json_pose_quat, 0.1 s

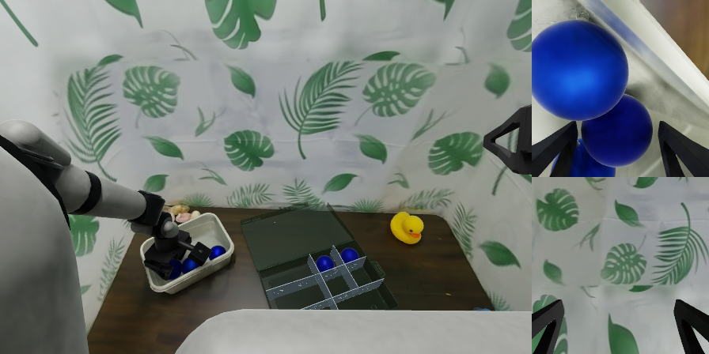R 319 -259 516, 79 -2 -61, 2 100 0, 89. L 388 311 44, -18 9 -98, -94 28 20, 63. Base. Camera 62 60 708, 71 0 -71, 1 -100 0
{"right": {"position": [0.319, -0.259, 0.516], "rotation": [0.440, 0.008, 0.898, -0.007], "gripper": 0.089}, "left": {"position": [0.388, 0.311, 0.044], "rotation": [0.047, 0.594, -0.798, -0.092], "gripper": 0.063}, "base": [0.000, 0.000, 0.000]}

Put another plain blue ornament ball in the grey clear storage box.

{"left": {"position": [0.387, 0.311, 0.040], "rotation": [0.048, 0.594, -0.798, -0.091], "gripper": 0.064}, "base": [0.000, 0.000, 0.001]}
